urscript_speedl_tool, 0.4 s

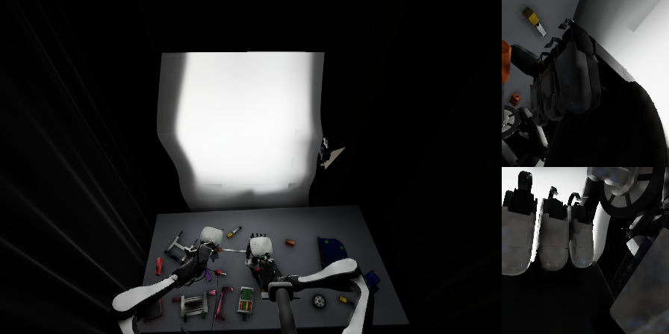R -22 1073 509, -67 68 30, -9 33 -94, 59, tips 29 117 76, 32 34 83, 25 75 10, 40 75 -2, 55 74 -18. L -179 1073 522, 51 86 1, 8 -6 99, 19, tips 35 -96 68, 35 -50 70, 16 -73 11, 30 -72 -4, 44 -72 -18. Camera 1193, -1 71 71, 100 2 0

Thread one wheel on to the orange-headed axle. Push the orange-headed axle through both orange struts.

speedl(in_tool([-0.008, 0.000, 0.005, 0.00, 0.00, 0.00]), a=5) # right
rq_move(218) # right
set_thumb([0.000, 0.000, 0.000]) # right
set_index([0.000, 0.000, 0.000]) # right
set_middle([0.000, 0.000, 0.000]) # right
set_ring([0.000, 0.000, 0.000]) # right
set_little([0.000, 0.000, 0.000]) # right
speedl(in_tool([0.000, 0.000, 0.000, 0.00, 0.00, 0.00]), a=5) # left
rq_move(255) # left
set_thumb([0.000, 0.000, 0.000]) # left
set_index([0.000, 0.000, 0.000]) # left
set_middle([0.000, 0.000, 0.000]) # left
set_ring([0.000, 0.000, 0.000]) # left
set_little([0.000, 0.000, 0.000]) # left
